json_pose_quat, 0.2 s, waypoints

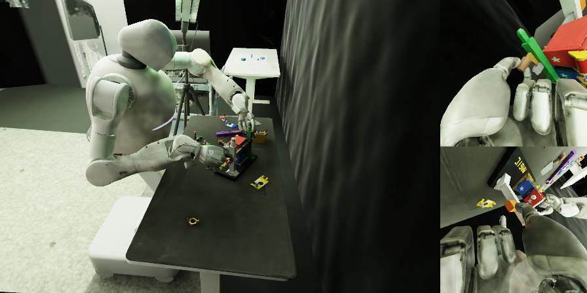R 418 -138 135, 36 52 -77, -84 55 -2, 35, tips -54 -73 197, -51 -116 196, -28 -80 96, -7 -84 89, 10 -90 78. L 558 101 156, 16 -99 3, 0 -4 -100, 16, tips -41 81 192, -40 105 191, -25 77 97, -6 79 93, 13 85 83. Camera 473 -1095 816, -6 84 -53, 100 7 0
{"right": {"position": [0.418, -0.138, 0.135], "rotation": [0.299, -0.451, 0.827, 0.152], "gripper": 0.035, "thumb": [-0.054, -0.073, 0.197], "index": [-0.051, -0.116, 0.196], "middle": [-0.028, -0.080, 0.096], "ring": [-0.007, -0.084, 0.089], "little": [0.010, -0.090, 0.078]}, "left": {"position": [0.558, 0.101, 0.156], "rotation": [0.056, -0.060, 0.692, -0.717], "gripper": 0.016, "thumb": [-0.041, 0.081, 0.192], "index": [-0.040, 0.105, 0.191], "middle": [-0.025, 0.077, 0.097], "ring": [-0.006, 0.079, 0.093], "little": [0.013, 0.085, 0.083]}}

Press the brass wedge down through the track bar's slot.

{"right": {"rotation": [0.300, -0.451, 0.827, 0.153], "gripper": 0.037}, "left": {"position": [0.557, 0.101, 0.153], "rotation": [0.056, -0.059, 0.692, -0.717], "gripper": 0.000}}
